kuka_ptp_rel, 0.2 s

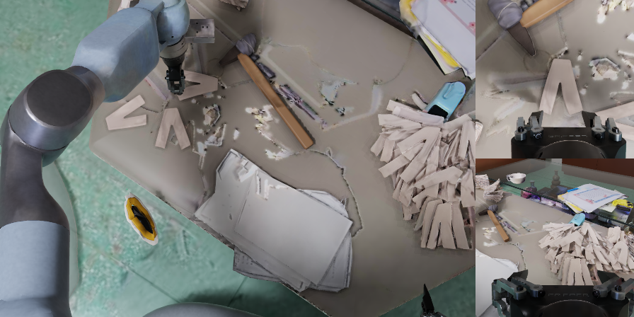R joints -113 76 73 135 18 -31 -39, 298 -340 240, 78 20 -59, 27 -96 2, 103. L joints -18 -69 89 -36 -38 26 55, 621 270 35, 0 0 -100, -95 -30 0, 62. Camera 120 0 1303, 27 7 -96, 26 -97 0

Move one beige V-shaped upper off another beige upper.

L: PTP_REL {A1 0.10, A2 -0.01, A3 -0.12, A4 0.14, A5 -0.11, A6 -0.12, A7 -0.01}
L: GRIP(60.2)
